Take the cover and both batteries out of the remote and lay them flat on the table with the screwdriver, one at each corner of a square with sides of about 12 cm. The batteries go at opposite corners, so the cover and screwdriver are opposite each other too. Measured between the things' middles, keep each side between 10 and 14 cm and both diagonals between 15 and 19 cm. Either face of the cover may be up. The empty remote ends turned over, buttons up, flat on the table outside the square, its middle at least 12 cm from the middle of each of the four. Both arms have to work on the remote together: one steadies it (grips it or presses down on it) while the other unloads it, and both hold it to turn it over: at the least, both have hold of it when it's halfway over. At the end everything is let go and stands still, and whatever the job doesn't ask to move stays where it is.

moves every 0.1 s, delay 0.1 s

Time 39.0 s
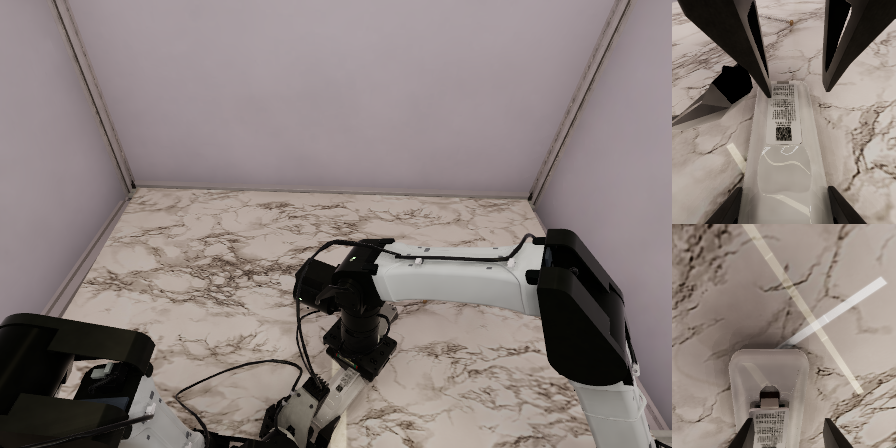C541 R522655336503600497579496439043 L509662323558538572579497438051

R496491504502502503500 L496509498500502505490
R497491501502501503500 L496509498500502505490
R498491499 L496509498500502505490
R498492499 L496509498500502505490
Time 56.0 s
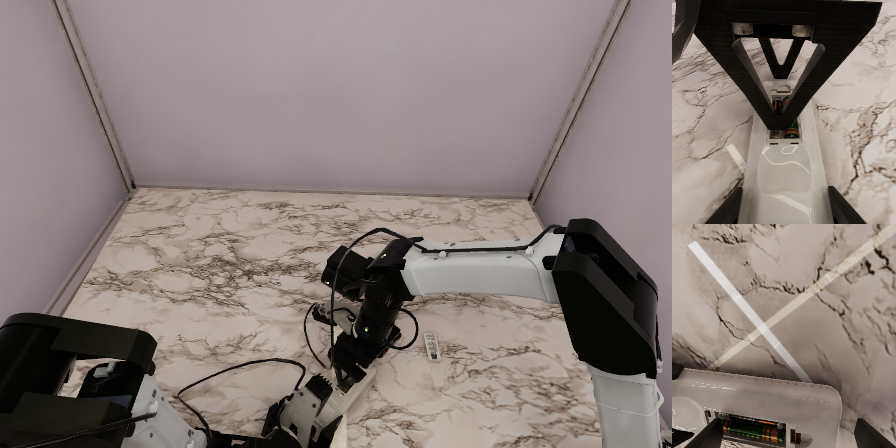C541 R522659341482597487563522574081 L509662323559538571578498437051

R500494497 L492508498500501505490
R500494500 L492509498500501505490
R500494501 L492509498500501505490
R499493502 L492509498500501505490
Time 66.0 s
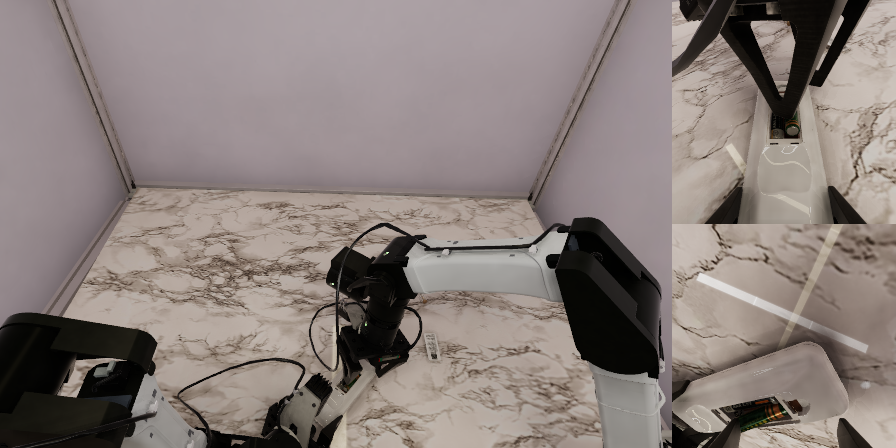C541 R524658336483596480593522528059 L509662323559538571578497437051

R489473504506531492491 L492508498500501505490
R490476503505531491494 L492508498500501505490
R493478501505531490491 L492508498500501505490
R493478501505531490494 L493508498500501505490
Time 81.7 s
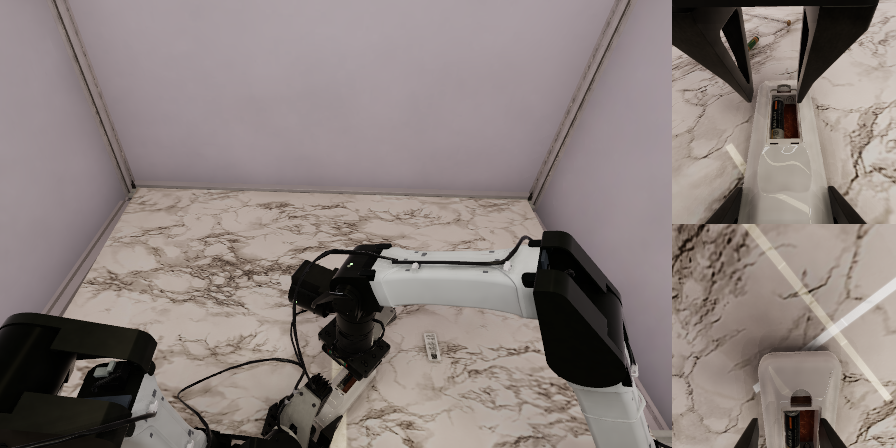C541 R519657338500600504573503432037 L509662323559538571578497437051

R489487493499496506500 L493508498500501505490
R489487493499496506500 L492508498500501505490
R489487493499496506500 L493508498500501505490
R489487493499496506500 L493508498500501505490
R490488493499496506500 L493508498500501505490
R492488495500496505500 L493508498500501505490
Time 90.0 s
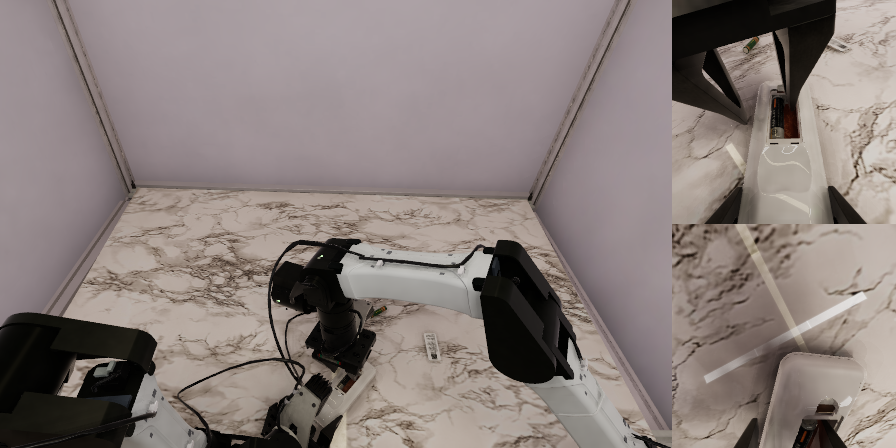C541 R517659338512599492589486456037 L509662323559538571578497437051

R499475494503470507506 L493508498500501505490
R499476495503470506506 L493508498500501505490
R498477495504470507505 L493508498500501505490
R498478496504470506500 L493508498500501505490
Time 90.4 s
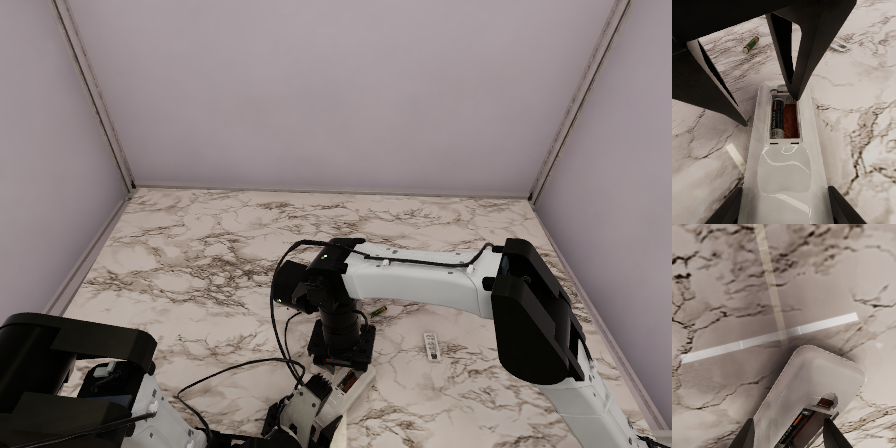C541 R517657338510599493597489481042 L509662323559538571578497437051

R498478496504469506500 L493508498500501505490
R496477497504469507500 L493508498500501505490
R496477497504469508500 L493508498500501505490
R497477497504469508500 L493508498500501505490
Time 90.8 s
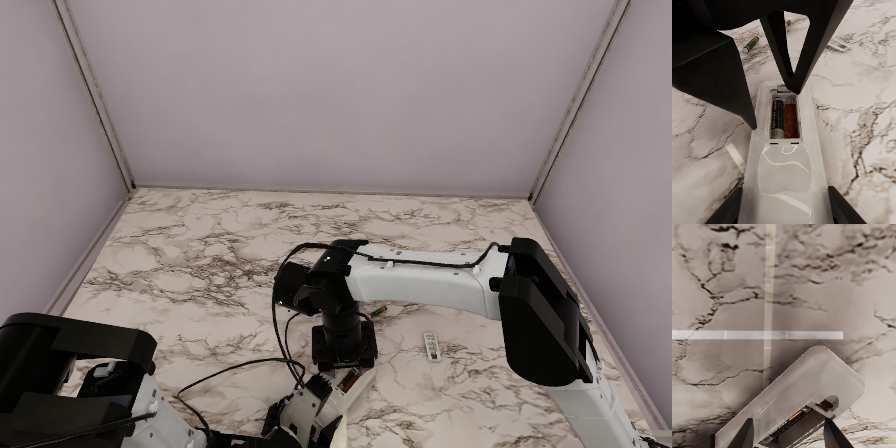C541 R518657337510599495599491508043 L509662323559538571578497437051

R496477497504470508505 L493508498500501505490
R495478497504470508505 L493508498500501505490
R494479497504470508505 L493508498500501505490
R495480497504469508500 L493508498500501505490
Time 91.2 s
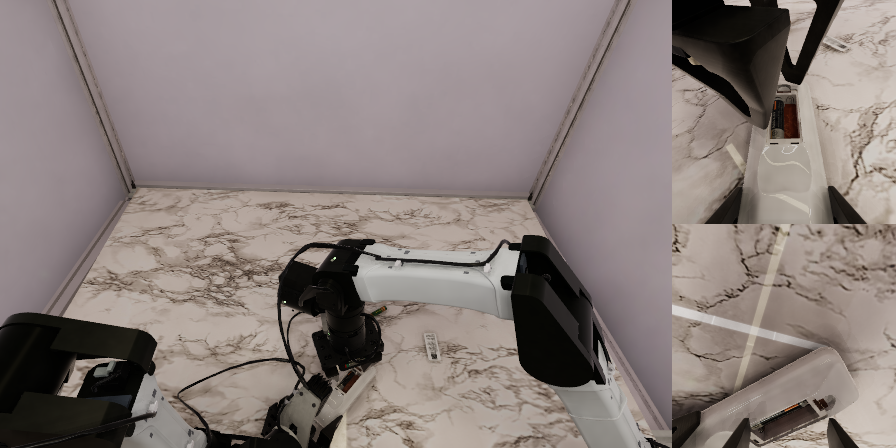C541 R519656337508600496594494533048 L509662323559538571578497437051

R495479497504469508500 L493508498500501505490
R494479497504469509500 L493508498500501505490
R494479497504469509500 L493508498500501505490
R493480497504469509500 L493508498500501505490
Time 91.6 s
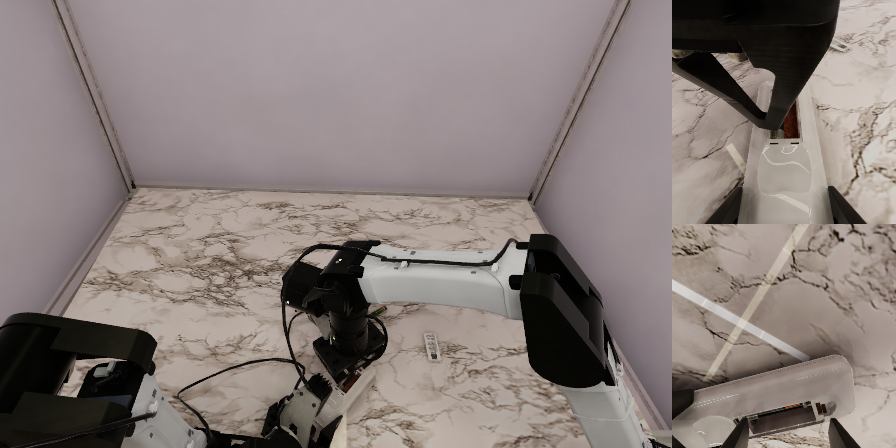C541 R519656337506600496582497557049 L509662323559538571578497437051

R493484497504477508500 L493508498500501505490
R493487497503485508500 L493508498500501505490
R494490496503491507500 L493508498500501505490
R494491496503494507500 L493508498500501505490
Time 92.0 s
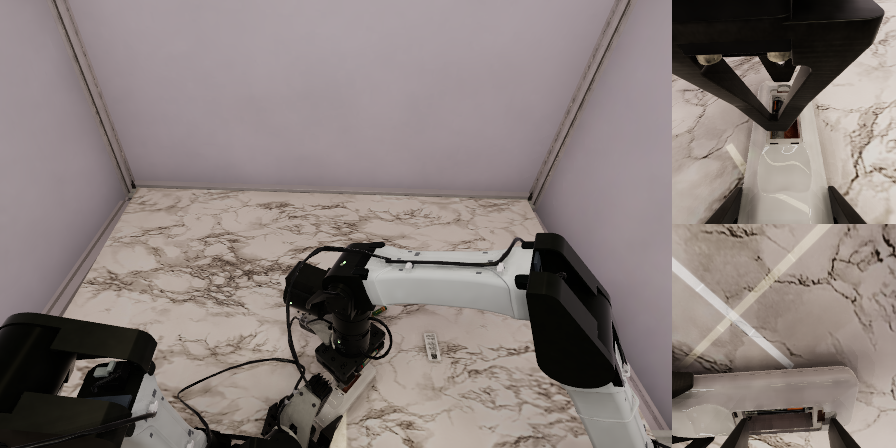C541 R519656338504600497569499572049 L509662323559538571578497437051

R493491497503496507500 L493508498500501505490
R493490497503497507500 L493508498500501505490
R492490497503497506500 L493508498500501505490
R492490497503498506500 L493508498500501505490
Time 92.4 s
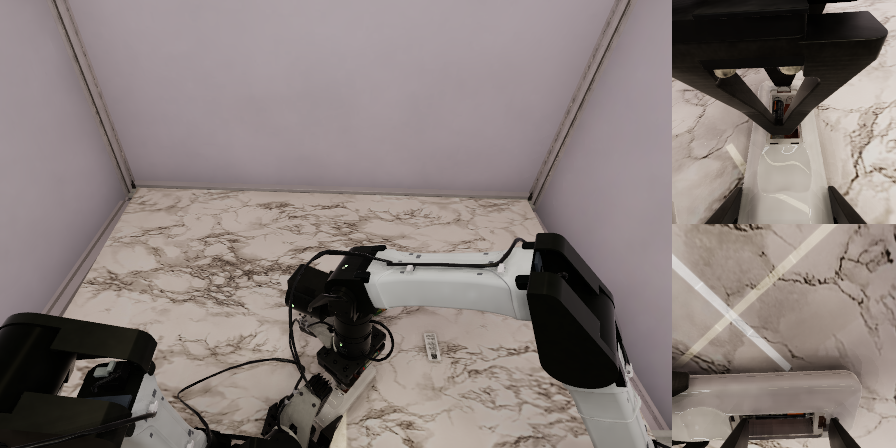C541 R519657337504600498567499574049 L509662323559538571578497437051

R492490497503498506500 L493508498500501505490
R492490497503498506500 L493508498500501505490
R492490497503498506500 L493508498500501505490
R492490497502498506500 L493508498500501505490
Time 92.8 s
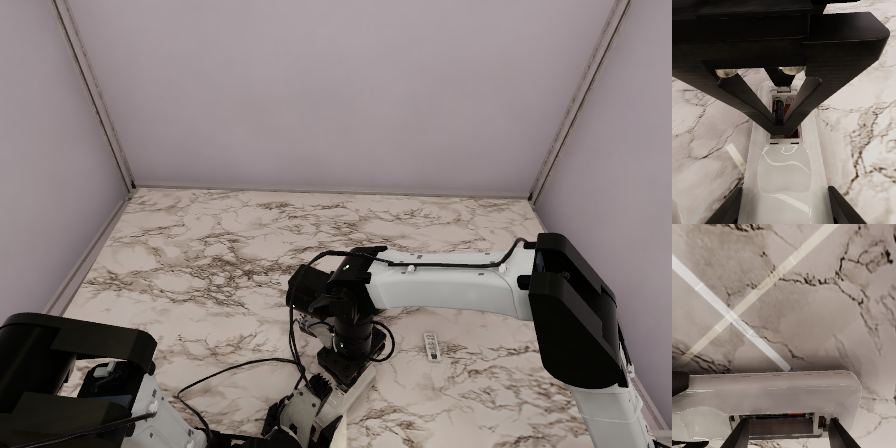C541 R519657337503600498567499574049 L509662323559538571578497437051

R493490497501498505500 L493508498500501505490
R497491498501499503500 L493508498500501505490
R500493499 L493508498500501505490
R502497499 L493508498500501505490
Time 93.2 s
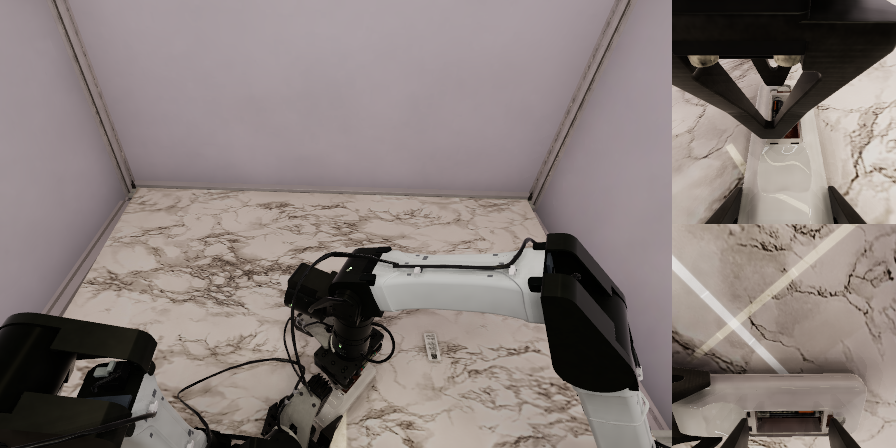C541 R517655337498600501565501576049 L509662323559538571578497437051

R503501498 L493508498500501505490
R503502499 L493508498500501505490
R503502499 L493508498500501505490
R503502499 L493508498500501505490
R503502499 L493508498500501505490
R503502499 L493508498500501505490
R503502499 L493508498500501505490
R502502499 L493508498500501505490
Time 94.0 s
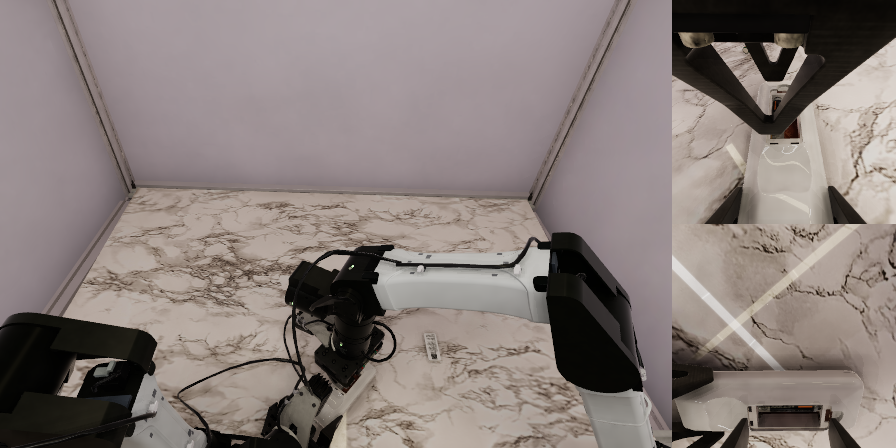C541 R517654337497600501565501576049 L509662323559538571578498437051

R502502500 L493508498500501505490
L493508498500501505490
L493508498500501505490
L493508498500501505490
R500500501499509500500 L493508498500501505490
R500499501499517500500 L493508498500501505490
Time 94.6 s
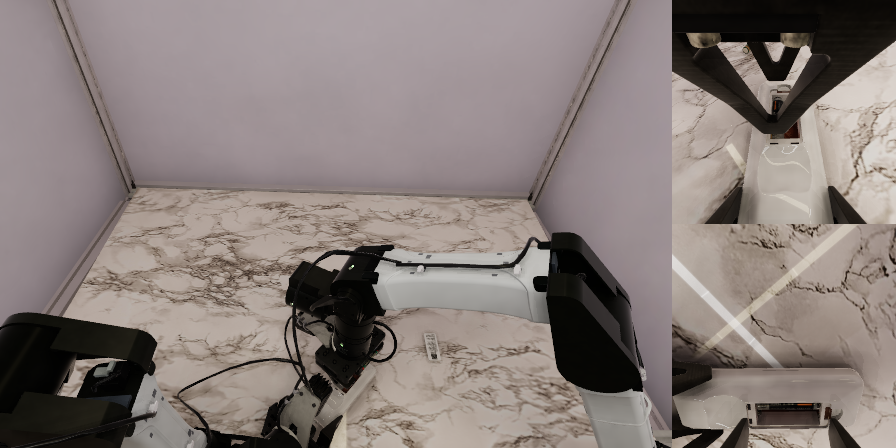C541 R517654337498600501565501576049 L509662323559538571578498437051

R500499501499524501500 L493508498500501505490
R499498503499528502500 L493508498500501505490
R498497504499531502500 L493508498500501505490
R498496504499532502500 L493508498500501505490
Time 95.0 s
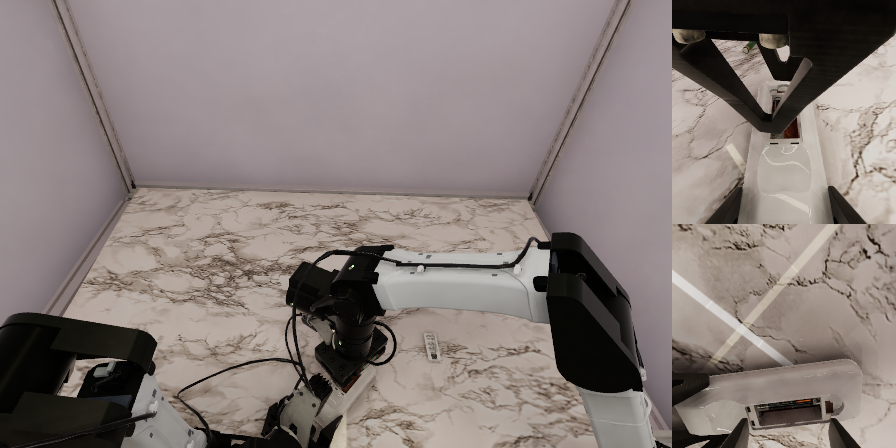C541 R518654336498600501577501563049 L509662323559538571578498437051

R497495504499533502500 L493508498500501505490
R496494504500533503500 L493508498500501505490
R495493505500533503500 L493508498500501505490
R495492506500533503500 L493508498500501505490
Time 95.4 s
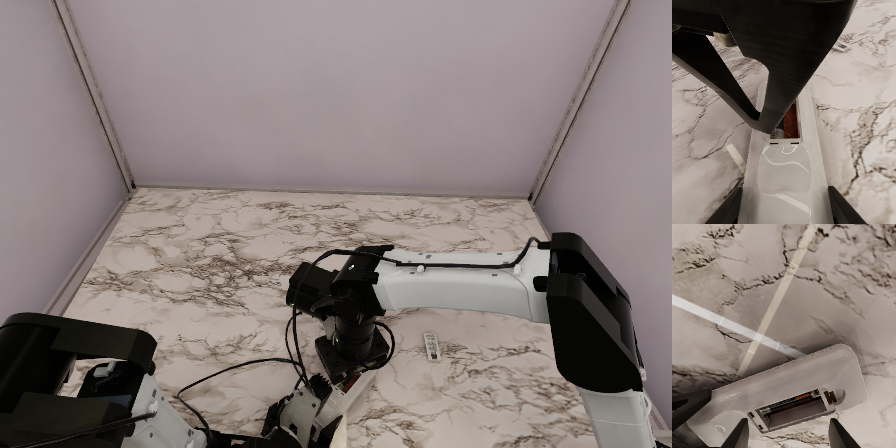C541 R518654336498600500592502540049 L509662323559538571578498437051

R494491506500533503495 L493508498500501505490
R494491507500533504495 L493508498500501505490
R493490508501533504495 L493508498500501505490
R493490508501533504500 L493508498500501505490
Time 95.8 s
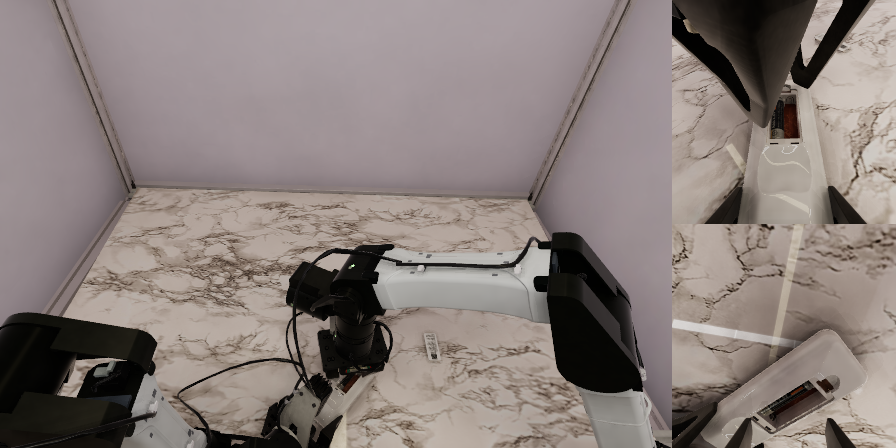C541 R518654335498600500599502513045 L509662323559538571578498437051

R493489509501534504500 L493508498500501505490
R492488509501534504500 L493508498500501505490
R493488509501534504500 L493508498500501505490
R493489509501534504500 L493508498500501505490
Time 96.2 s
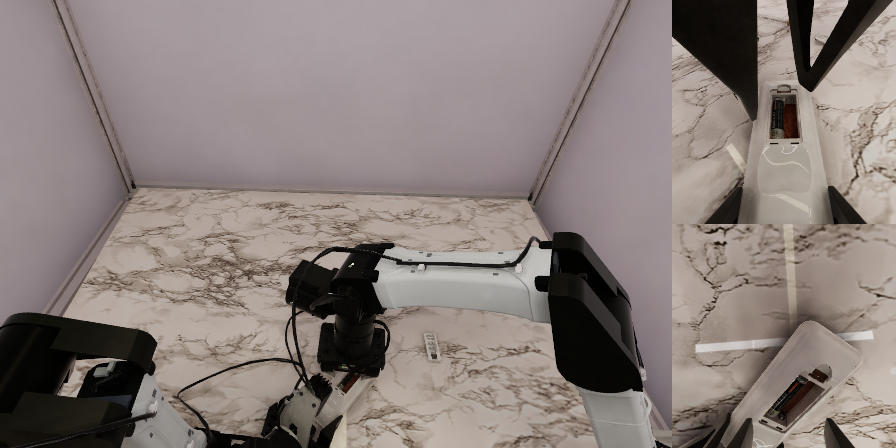C541 R518653335497600501599503486044 L509662323559538571578498437051

R495491509501534504495 L493508498500501505490
R495491509501534504495 L493508498500501505490
R494491509501534504500 L493508498500501505490
R494491510501534504500 L493508498500501505490
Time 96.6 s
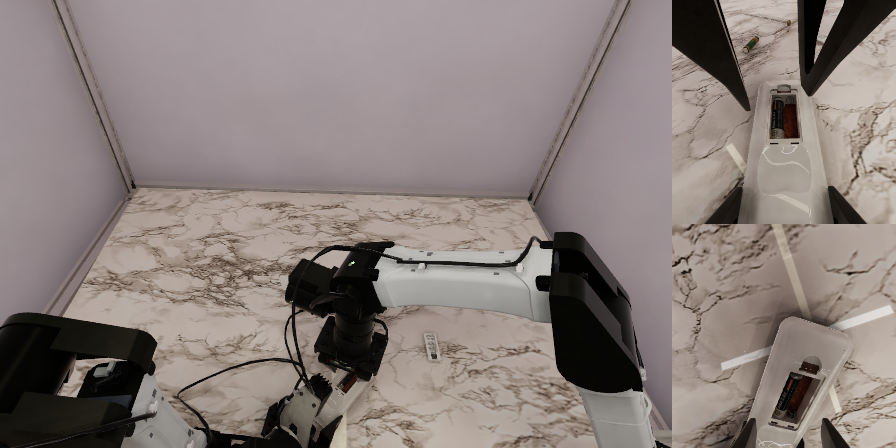C541 R517653335497600501591503459040 L509662323559538571578498437051

R494494510502526504500 L493508498500501505490
R494497510502519504500 L493508498500501505490
R494500510502512503500 L493508498500501505490
R495503509502509503500 L493508498500501505490
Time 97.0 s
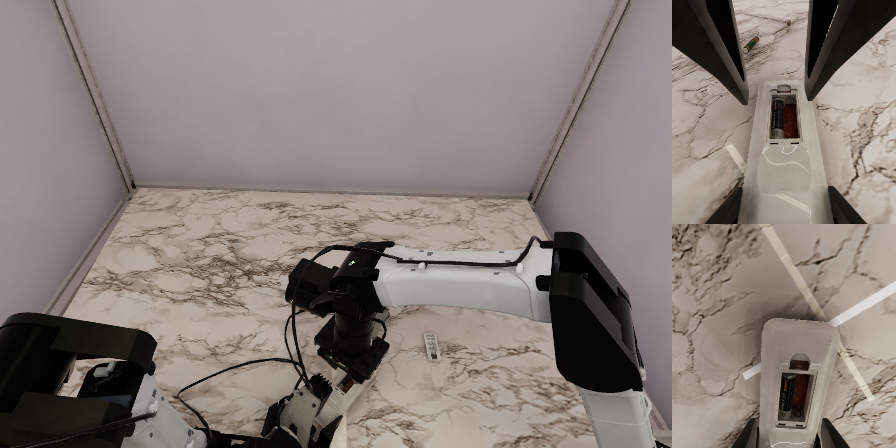C541 R517653335497600502580503441040 L509662323559538571578498437051

R496506509502507502500 L493508498500501505490
R496507509502506502500 L493508498500501505490
R498507508501505501500 L493508498500501505490
R498506508501504501500 L493508498500501505490
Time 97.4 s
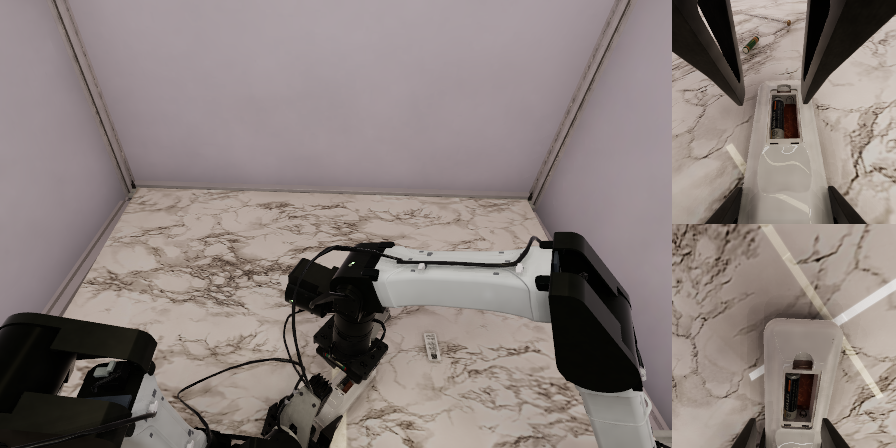C541 R516653335496600503578505438040 L509662323559538571578498437051

R499505508501504501500 L493508498500501505490
R499505507501504501500 L493508498500501505490
R499505507501504500500 L493508498500501505490
R499505506501503500500 L493508498500501505490
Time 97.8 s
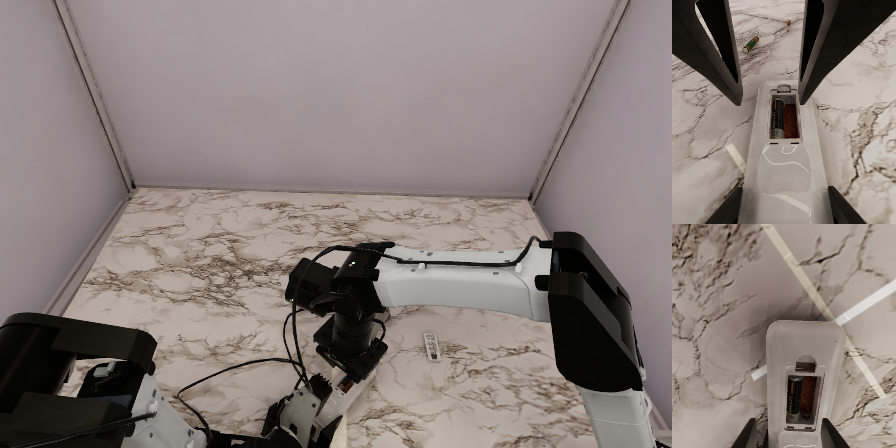C541 R516654335495600503577505437040 L509662323559538571578498437051

R499504504 L493508498500501505490
R499504503 L493508498500501505490
R500503502 L493508498500501505490
R500502501 L493508498500501505490
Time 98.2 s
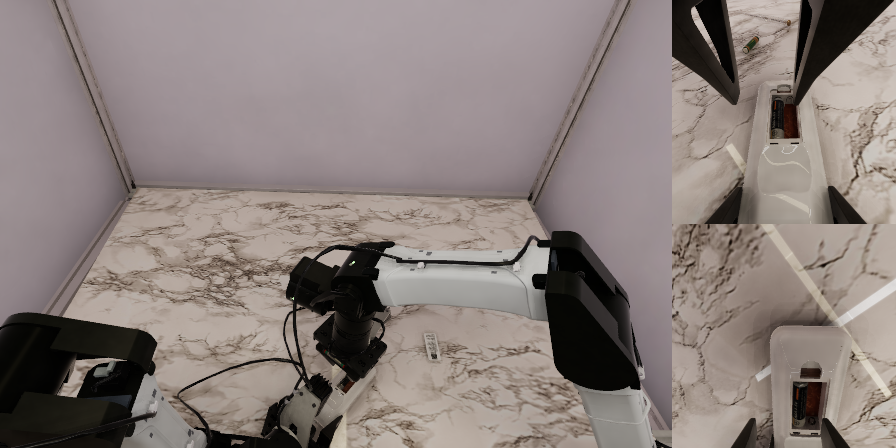C541 R516654337495600503576506435040 L509662323559538571578498437051

L493508498500501505490
L493508498500501505490
L493508498500501505490
L493508498500501505490
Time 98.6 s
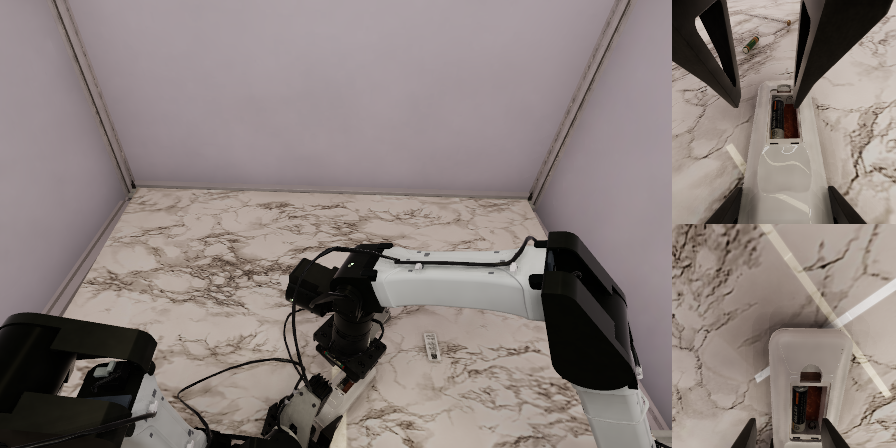C541 R516655337495600503576506435040 L509662323559538571578498437051

L493508498500501505490
L493508498500501505490
R497502502 L493508498500501505490
R495504503500499502500 L493508498500501505490
R495504503 L493508498500501505490
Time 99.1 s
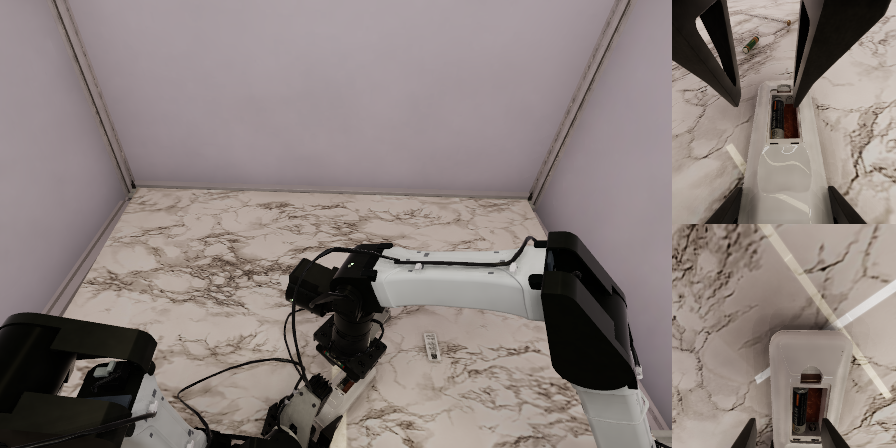C541 R516655337496600504576506435040 L509662323559538571578498437051

R494504503 L493508498500501505490
R496504502 L493508498500501505490
R497506501 L493508498500501505490
R499508501 L493508498500501505490
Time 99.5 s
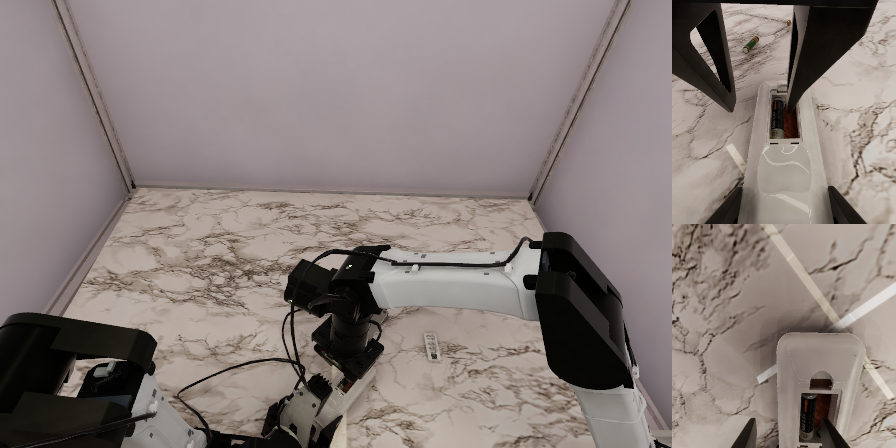C541 R515656338494600504575507435040 L509662323559538571578498437051

R500510500 L493508498500501505490
R502512499 L493508498500501505490
R503512498 L493508498500501505490
R503510498 L493508498500501505490
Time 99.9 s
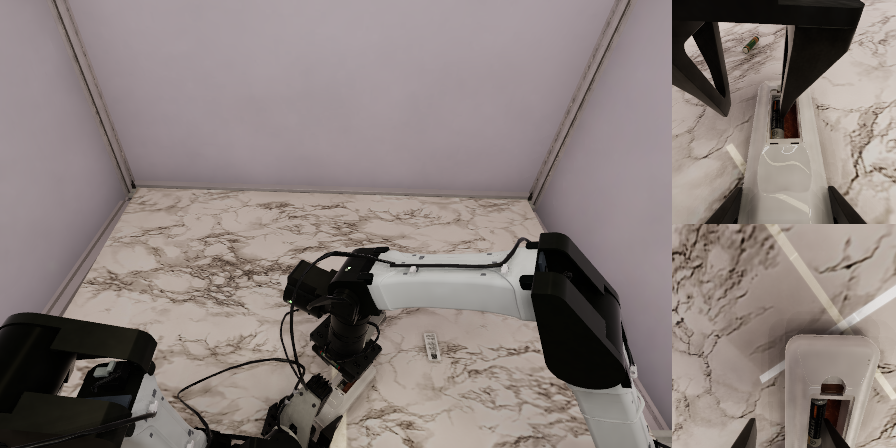C541 R514657338493600505575508435040 L509662323559538571578498437051

R503508498 L493508498500501505490
R503508498 L493508498500501505490
R503508498 L493508498500501505490
R503508498 L493508498500501505490
R503508498 L493508498500501505490
R503508498 L493508498500501505490
R503508498 L493508498500501505490
R503508498 L493508498500501505490
R503508498 L493508498500501505490
R503508498 L493508498500501505490
R503508498 L493508498500501505490
R503508498 L493508498500501505490
R503503497 L493508498500501505490
R504499497 L493508498500501505490
R504498497 L493508498500501505490
R505498496 L493508498500501505490
R505500496 L493508498500501505490
R505502496 L493508498500501505490
R504505497 L493508498500501505490
R504508497 L493508498500501505490
R504508497 L493508498500501505490
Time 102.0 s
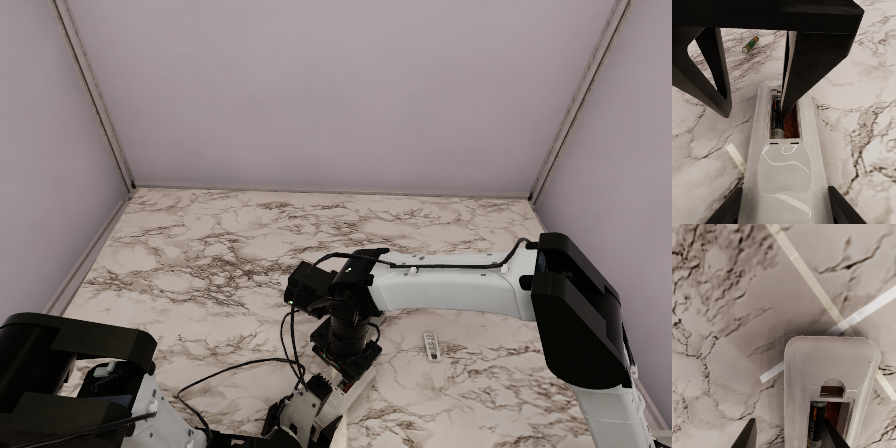C541 R514658338493600505575509435040 L509662323559538571578498437051

R504508497 L493508498500501505490
R504508497 L493508498500501505490
R504508497 L493508498500501505490
R504508497 L493508498500501505490
R504508497 L493508498500501505490
R504508497 L493508498500501505490
R504508497 L493508498500500505490
R504508497 L493508498500501505490
R504508497 L493508498500501505490
R504508497 L493508498500501505490
R504508497 L493508498500501505490
R504508497 L493508498500501505490
R504502497 L493508498500501505490
R504497497 L493508498500501505490
R505493496 L493508498500501505490
R505489496 L493508498500501505490
R505492496 L493508498500501505490
R504494497 L493508498500501505490
R503494497 L493508498500501505490
R503494497 L493508498500501505490
R504494497 L493508498500501505490
R504494497 L493508498500501505490
R504494497 L493508498500501505490
R503494497 L493508498500501505490
R503494497 L493508498500501505490
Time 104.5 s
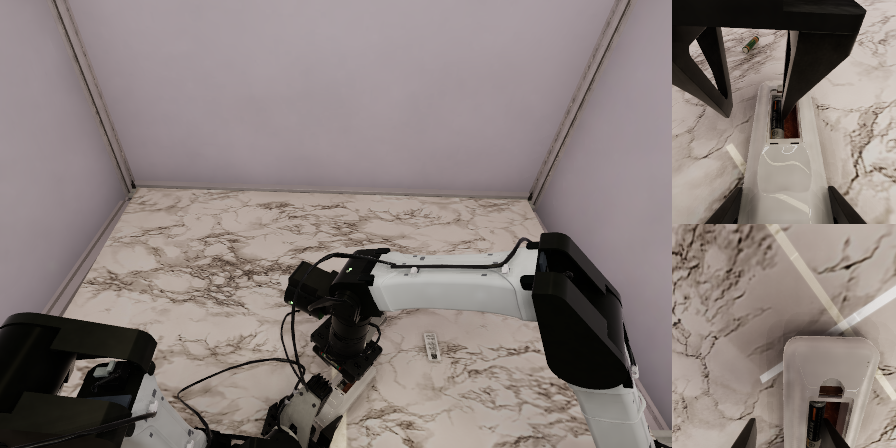C541 R514658338493600505575508435040 L509662323559538571578498437051

R501494498 L493508498500501505490
R500494498 L493508498500501505490
R498494499 L493508498500501505490
R497494500 L493508498500501505490
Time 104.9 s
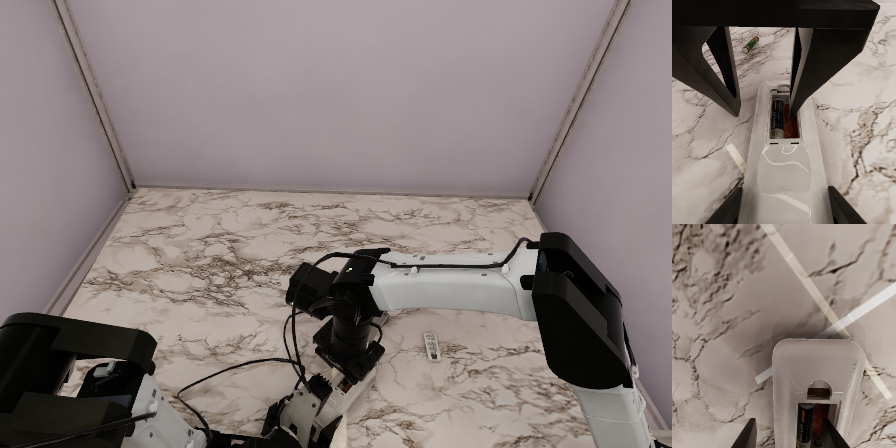C541 R516658337495600504576506435040 L509662323559538571578498437051

R497494500 L493508498500501505490
R497495501 L493508498500501505490
R498495501 L493508498500501505490
R498497501 L493508498500501505490
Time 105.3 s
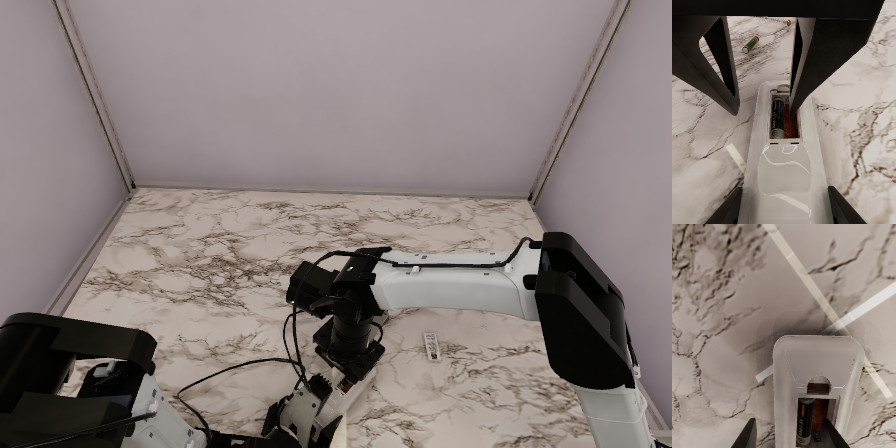C541 R515657337494600504576507435040 L509662323559538571578498437051

L493508498500501505490
L493508498500501505490
L493508498500501505490
R499503501 L493508498500501505490
R498505501 L493508498500501505490
R498507501 L493508498500501505490
R498509501 L493508498500501505490
R499512501 L493508498500501505490
R499515501 L493508498500501505490
R499514501 L493508498500501505490
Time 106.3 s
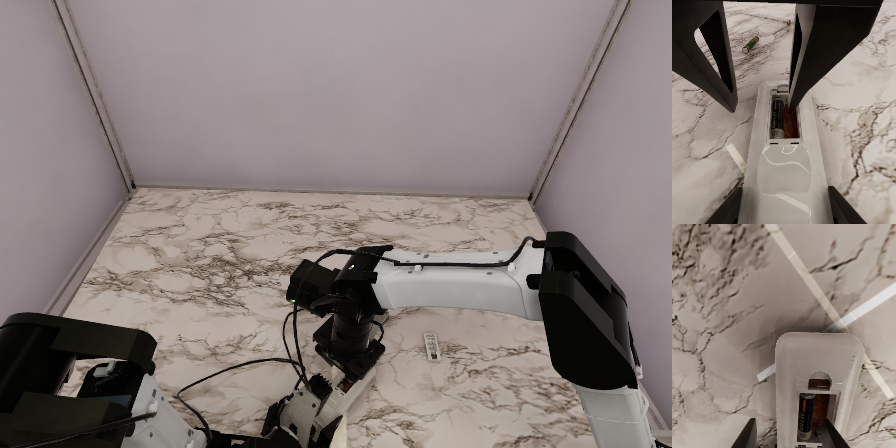C541 R515656337493600504576508435040 L509662323559538571578498437051

R500514501 L493508498500501505490
R501514500 L493508498500501505490
R501514500 L493508498500501505490
R501514500 L493508498500501505490
R502514500 L493508498500501505490
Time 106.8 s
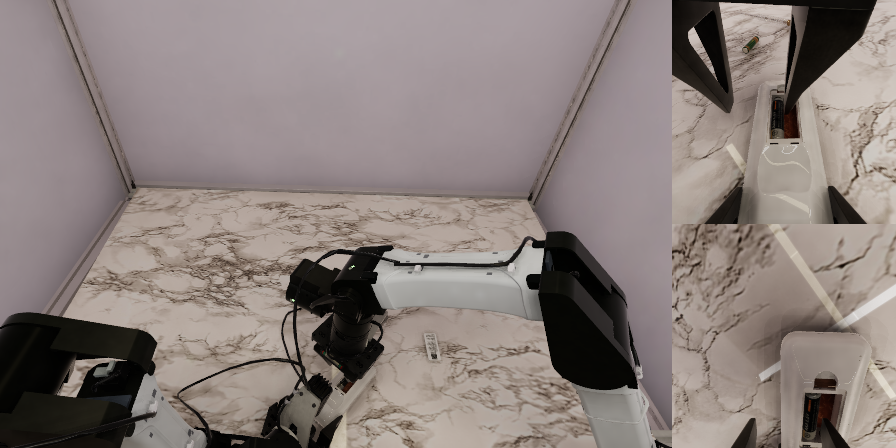C541 R514656338492600505576509435040 L509662323559538571578498437051

R502514499 L493508498500501505490
R502513499 L493508498500501505490
R501510500 L493508498500501505490
R501506500 L493508498500501505490
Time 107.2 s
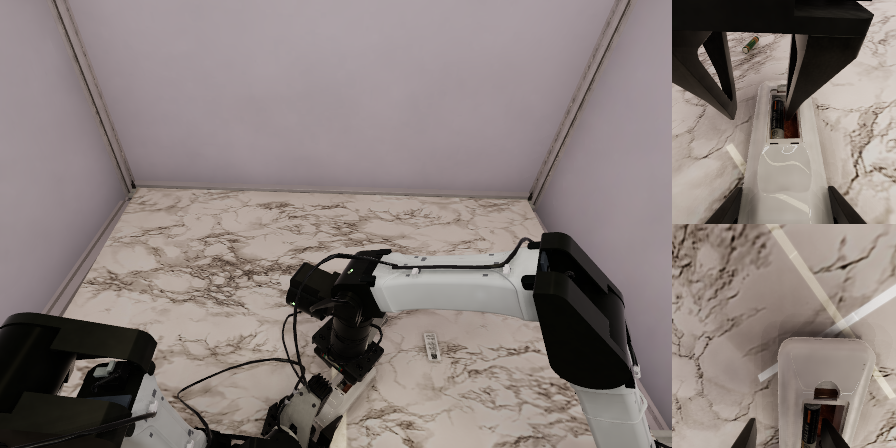C541 R515658338493600504576508435040 L509662323559538571578498437051

L493508498500501505490
L493508498500501505490
L493508498500501505490
R501499499500500500495 L493508498500500505490
R501499499500500500495 L493508498500501505490
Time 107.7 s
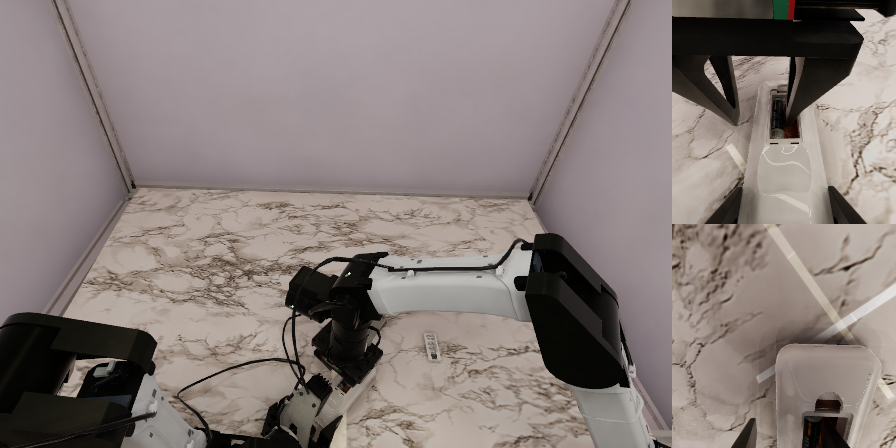C541 R515660338494600504576507435039 L509662323559538571578498437051

R502499499500500500492 L493508498500501505490
R502499499501500500492 L493508498500501505490
R502498498501500500492 L493508498500500505490
R501498499501500501492 L493508498500500505490
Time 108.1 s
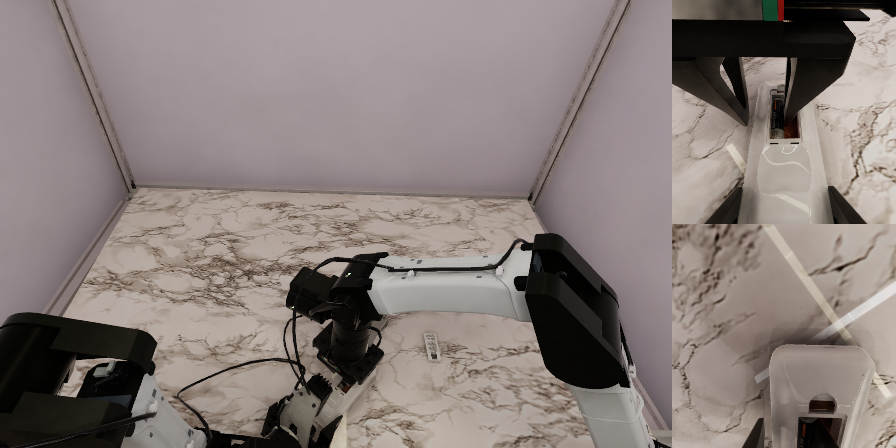C541 R515660337495600503576506435030 L509662323559538571578498437051

R500498500501500501492 L493508498500501505490
R499498501502500501494 L493508498500501505490
R500498500502500501495 L493508498500501505490
R499498500502500501495 L493508498500501505490
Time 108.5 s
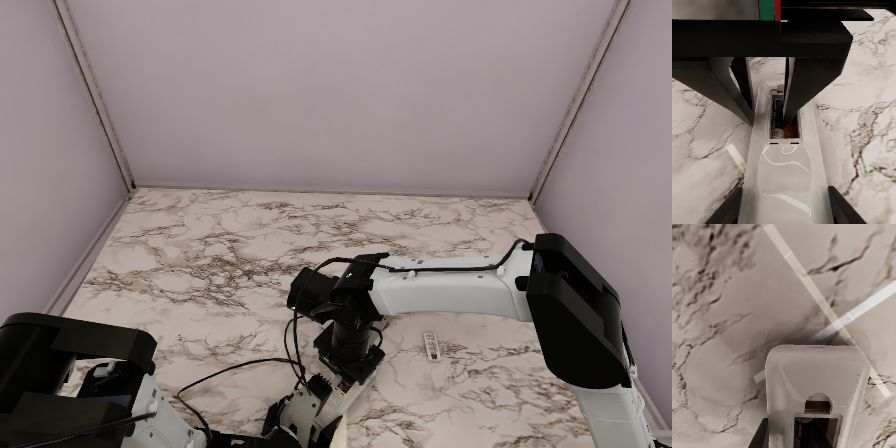C541 R516660337495600503576506435024 L509662323559538571578498437051

R499498501500500498506 L493508498500500505490
R499497501497500496500 L493508498500500504490
R500497501496501494500 L493508498500500504490
R498497501494500492500 L493508498500500504490
